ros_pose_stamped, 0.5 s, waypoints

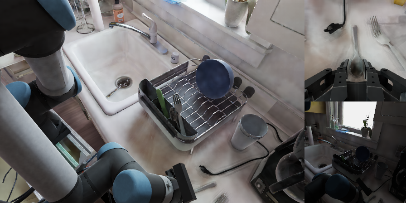R 176 -590 26, 47 -34 -82, -59 -81 0, 26. Camera 5 -588 683, 47 39 -79, 64 -77 0
pose: {position: {x: 0.1758, y: -0.5901, z: 0.0255}, orientation: {x: 0.907, y: -0.294, z: 0.287, w: 0.094}}
gripper: {position: 0.0262}

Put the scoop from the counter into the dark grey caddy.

pose: {position: {x: 0.1645, y: -0.5097, z: 0.1548}, orientation: {x: 0.921, y: -0.347, z: 0.118, w: 0.130}}
gripper: {position: 0.0001}
